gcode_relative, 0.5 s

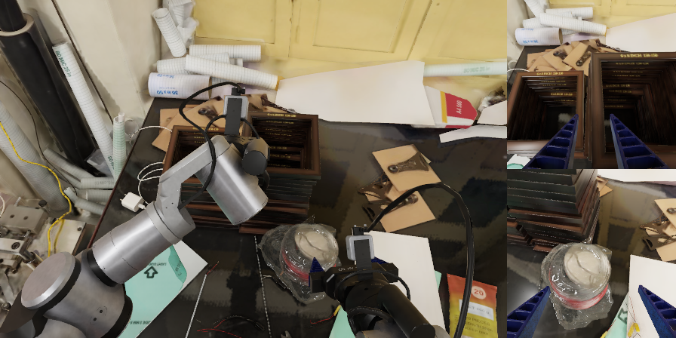R 439 -216 196, 80 14 -59, 15 -99 -3, 103. L 643 -5 315, 79 -4 -61, -5 -100 0, 39. Camera 117 -40 957, 58 1 -81, 2 -100 0

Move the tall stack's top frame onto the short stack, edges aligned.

T2 G91 G1 X-1.8 Y-7.8 Z1.0 A0.0 B0.0 C0.0 S39.6
